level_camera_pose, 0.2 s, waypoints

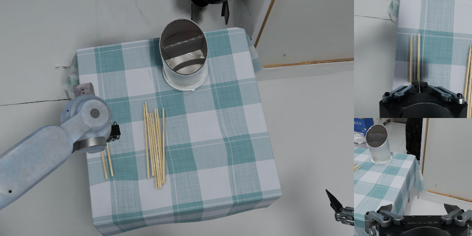R 369 973 181, -30 59 75, 92 -3 39, 103. L -182 1114 311, -3 99 14, 98 -1 22, 4. Camera 1129, 0 95 32, 100 0 0
R592743295470559575592497539103 L455779328497599514598499522004

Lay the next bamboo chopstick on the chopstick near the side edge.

L454779328497599514597500522019
